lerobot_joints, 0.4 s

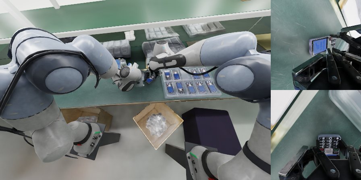R joints 13 48 21 -88 -17 131 -106, 598 -32 16, -4 3 -100, -58 -82 0, 50. L joints -36 29 2 -135 8 204 83, 532 19 71, 52 -37 -77, 64 -43 64, 3. Camera 57 -7 714, 45 16 -88, 19 -98 -8
{"right_j1.pos": 12.6, "right_j2.pos": 48.2, "right_j3.pos": 21.5, "right_j4.pos": -88.2, "right_j5.pos": -17.0, "right_j6.pos": 131.4, "right_j7.pos": -105.6, "right_grip.pos": 57, "left_j1.pos": -35.8, "left_j2.pos": 28.8, "left_j3.pos": 2.5, "left_j4.pos": -134.9, "left_j5.pos": 7.5, "left_j6.pos": 203.8, "left_j7.pos": 83.2, "left_grip.pos": 3}

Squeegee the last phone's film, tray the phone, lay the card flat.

{"right_j1.pos": 12.5, "right_j2.pos": 48.1, "right_j3.pos": 21.6, "right_j4.pos": -88.2, "right_j5.pos": -17.0, "right_j6.pos": 131.3, "right_j7.pos": -105.6, "right_grip.pos": 11, "left_j1.pos": -37.1, "left_j2.pos": 28.8, "left_j3.pos": 3.4, "left_j4.pos": -137.9, "left_j5.pos": 6.6, "left_j6.pos": 204.2, "left_j7.pos": 83.8, "left_grip.pos": 0}
